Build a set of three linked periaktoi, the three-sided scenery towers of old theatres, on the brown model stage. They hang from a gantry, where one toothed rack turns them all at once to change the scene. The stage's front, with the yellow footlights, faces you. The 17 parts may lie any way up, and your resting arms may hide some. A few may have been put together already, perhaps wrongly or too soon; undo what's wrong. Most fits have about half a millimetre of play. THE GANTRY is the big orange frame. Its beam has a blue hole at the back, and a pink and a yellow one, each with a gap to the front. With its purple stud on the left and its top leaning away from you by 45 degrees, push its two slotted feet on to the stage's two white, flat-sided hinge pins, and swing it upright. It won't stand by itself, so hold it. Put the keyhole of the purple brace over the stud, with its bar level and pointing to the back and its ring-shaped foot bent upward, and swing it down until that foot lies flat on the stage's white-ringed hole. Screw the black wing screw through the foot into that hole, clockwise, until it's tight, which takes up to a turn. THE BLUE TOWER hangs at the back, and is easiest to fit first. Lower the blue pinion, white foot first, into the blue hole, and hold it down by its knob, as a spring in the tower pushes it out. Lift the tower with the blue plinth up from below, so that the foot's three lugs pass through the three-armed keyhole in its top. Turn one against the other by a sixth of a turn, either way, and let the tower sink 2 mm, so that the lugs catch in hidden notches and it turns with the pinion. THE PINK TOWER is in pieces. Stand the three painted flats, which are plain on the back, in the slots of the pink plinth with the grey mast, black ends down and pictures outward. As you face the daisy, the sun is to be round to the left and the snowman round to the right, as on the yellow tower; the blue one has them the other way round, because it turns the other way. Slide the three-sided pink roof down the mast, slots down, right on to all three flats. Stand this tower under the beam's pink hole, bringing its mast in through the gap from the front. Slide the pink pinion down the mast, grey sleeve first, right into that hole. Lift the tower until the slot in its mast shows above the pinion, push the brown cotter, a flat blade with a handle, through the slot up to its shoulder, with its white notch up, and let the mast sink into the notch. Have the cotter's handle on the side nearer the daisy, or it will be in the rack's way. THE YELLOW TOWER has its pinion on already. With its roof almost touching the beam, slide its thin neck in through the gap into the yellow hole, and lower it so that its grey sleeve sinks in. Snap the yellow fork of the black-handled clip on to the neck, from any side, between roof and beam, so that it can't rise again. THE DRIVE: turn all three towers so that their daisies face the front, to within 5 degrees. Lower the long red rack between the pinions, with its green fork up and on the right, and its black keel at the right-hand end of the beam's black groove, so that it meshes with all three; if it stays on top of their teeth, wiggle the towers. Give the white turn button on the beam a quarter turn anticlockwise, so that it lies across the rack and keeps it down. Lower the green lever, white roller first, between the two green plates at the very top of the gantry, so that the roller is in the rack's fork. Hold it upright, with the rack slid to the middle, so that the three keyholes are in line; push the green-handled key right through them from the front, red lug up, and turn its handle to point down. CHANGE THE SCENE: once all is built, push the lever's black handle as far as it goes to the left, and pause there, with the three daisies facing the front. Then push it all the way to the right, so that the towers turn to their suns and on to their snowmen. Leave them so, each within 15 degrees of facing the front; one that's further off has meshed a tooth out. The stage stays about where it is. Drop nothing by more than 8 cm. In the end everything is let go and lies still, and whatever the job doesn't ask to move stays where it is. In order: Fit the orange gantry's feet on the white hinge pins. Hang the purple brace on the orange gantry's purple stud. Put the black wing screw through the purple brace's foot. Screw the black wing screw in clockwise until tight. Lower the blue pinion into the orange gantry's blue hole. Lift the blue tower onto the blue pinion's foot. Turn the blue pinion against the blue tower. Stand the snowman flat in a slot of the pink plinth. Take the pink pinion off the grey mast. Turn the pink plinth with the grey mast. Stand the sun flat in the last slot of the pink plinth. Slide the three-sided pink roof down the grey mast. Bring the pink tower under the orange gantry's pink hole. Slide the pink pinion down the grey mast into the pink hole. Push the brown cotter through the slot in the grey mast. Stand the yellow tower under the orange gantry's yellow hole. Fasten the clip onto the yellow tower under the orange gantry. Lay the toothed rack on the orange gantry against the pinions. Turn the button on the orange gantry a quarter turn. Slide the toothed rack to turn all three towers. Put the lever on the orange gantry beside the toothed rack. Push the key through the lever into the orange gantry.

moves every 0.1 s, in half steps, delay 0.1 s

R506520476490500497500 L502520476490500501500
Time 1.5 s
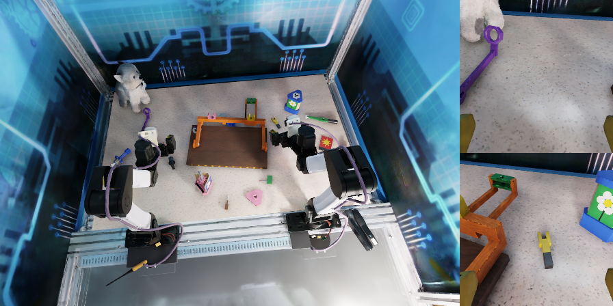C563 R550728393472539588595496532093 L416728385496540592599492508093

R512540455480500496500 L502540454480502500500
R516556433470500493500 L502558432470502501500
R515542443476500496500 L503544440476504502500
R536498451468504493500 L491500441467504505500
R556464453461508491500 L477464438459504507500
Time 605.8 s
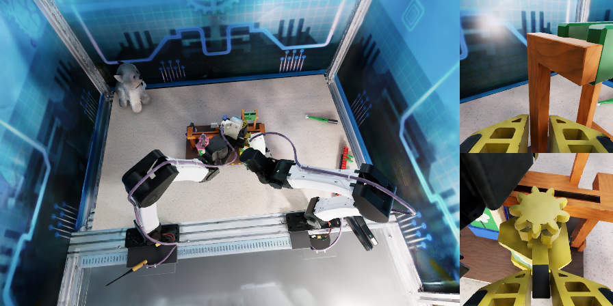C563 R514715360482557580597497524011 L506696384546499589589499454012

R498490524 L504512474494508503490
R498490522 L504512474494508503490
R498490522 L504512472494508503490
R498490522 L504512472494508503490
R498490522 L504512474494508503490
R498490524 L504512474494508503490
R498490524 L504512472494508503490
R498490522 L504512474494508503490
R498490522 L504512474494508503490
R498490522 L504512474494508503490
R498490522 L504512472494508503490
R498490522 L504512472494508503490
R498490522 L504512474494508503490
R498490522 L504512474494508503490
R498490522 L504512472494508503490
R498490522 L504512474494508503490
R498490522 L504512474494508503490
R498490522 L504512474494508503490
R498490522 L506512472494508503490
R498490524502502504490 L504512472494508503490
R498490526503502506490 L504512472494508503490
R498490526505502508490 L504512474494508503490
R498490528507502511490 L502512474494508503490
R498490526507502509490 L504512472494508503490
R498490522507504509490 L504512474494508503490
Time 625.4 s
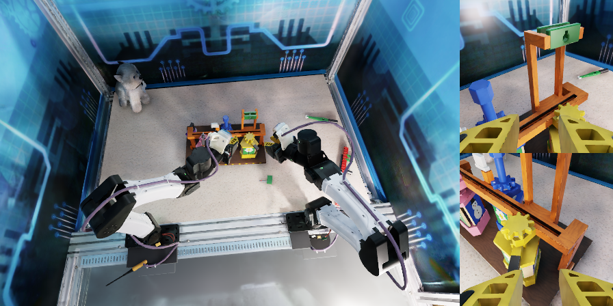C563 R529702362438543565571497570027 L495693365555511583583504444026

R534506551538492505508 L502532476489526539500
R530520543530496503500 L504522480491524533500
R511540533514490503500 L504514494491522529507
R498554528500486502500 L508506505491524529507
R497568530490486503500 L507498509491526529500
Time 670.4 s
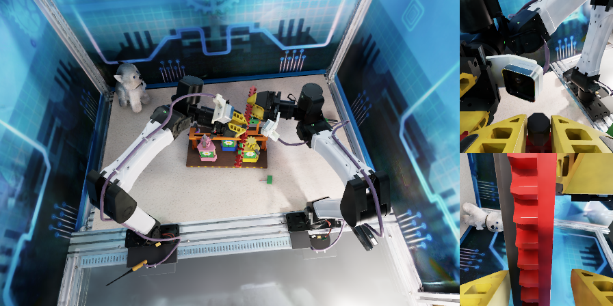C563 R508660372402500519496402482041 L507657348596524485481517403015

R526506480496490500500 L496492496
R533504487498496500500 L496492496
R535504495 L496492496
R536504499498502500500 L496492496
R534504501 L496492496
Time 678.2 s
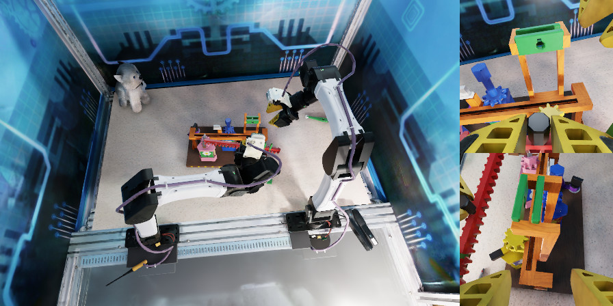C563 R528685376426566494490498599041 L510691357502529596599514493015

L486496505508490503490
L490490503506494501490
L494494501
L496498500
hold
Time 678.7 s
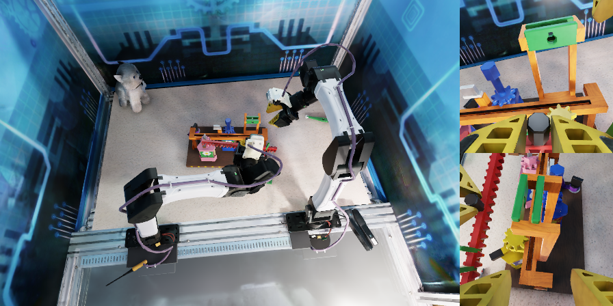C563 R528685376426566494490498599041 L508691358497525597599516499015

hold
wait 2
L505494510500502498490
L510490523500506498490
L509492533
L511496533500506498490
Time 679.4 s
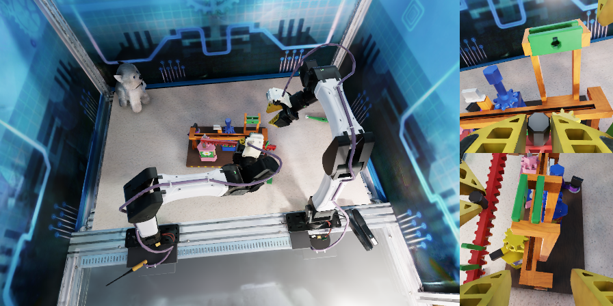C563 R528685376426566494490498599041 L507690360496524597599517500015

L513500531498508498490
L518502530498508498490
L520506530496510498490
L519510532496510498490
L523510532496510498490
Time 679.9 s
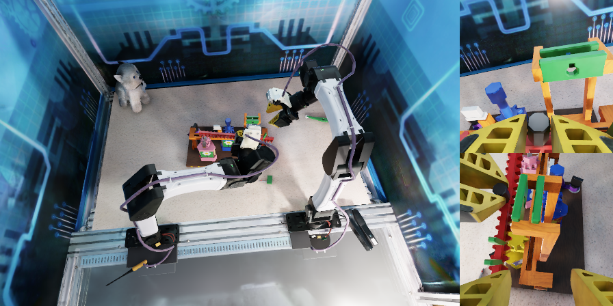C563 R528685376426566494490498599041 L505689367495523597599517501015

L523508532496510498490
L527506532497510492490
L532502529499508484490
L534496525500508480490
L529494518500508480490
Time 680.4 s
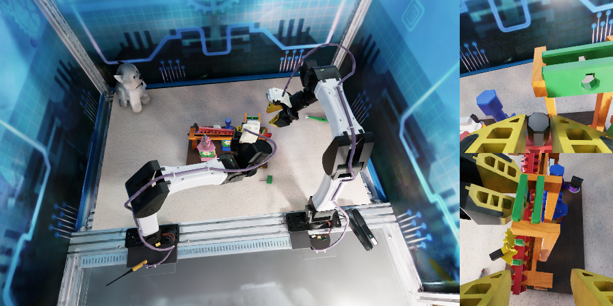C563 R528685376426566494490498599041 L505692372494524597598518502015

L523494514500508478490
L521492510500508478490
L515498507498508478490
L512504503498508478490
L512504501498508480490
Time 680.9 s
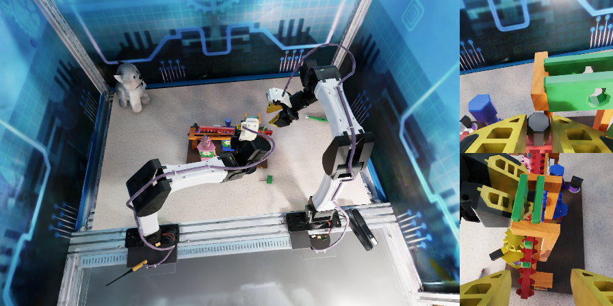C563 R528685376426566494490498599041 L505692375495524597599513502015

L514498501498508482490
L518488500500508482490
L518486500499508484490
L516486499499508484490
L516486499499508486490
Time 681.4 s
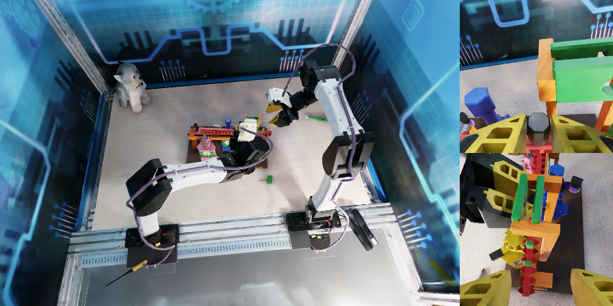C563 R528685376426566494490498599041 L504694375496525597599511502015

L514486499501506488490
L510486499501504490490
L506486499501502492490
L502486498
L500486500
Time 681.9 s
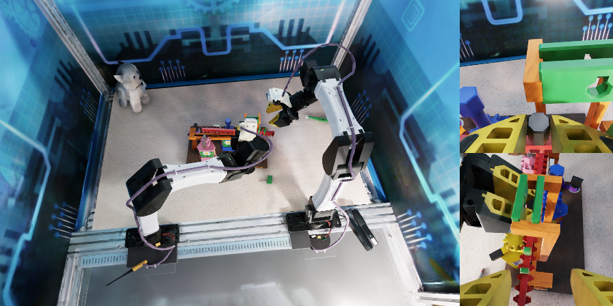C563 R528685376426566494490498599041 L506694375500526597600506499015

L500486500
L500486500
L500490500
L500492500
L500494500
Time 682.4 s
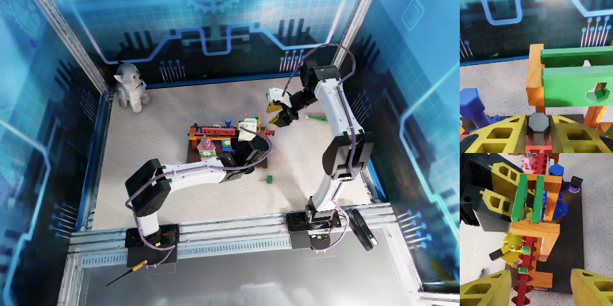C563 R528685376425566494490498599041 L506693375500526597600505498015

L500494500
L500494500
L500496500
hold
hold
hold
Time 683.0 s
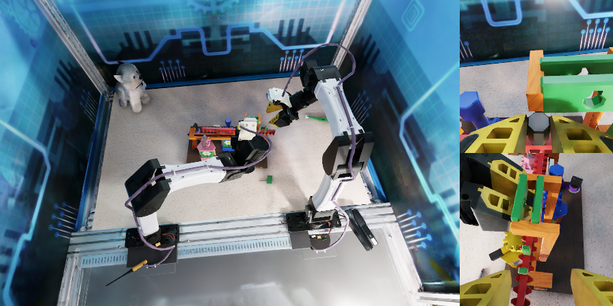C563 R528685376425566494490498599041 L506692375501525597600504498015

hold
L498506500500500496490
L498510502501500492490
L498516502501500492490
L496522502501500492490
L494530501
L492532499
L492530501
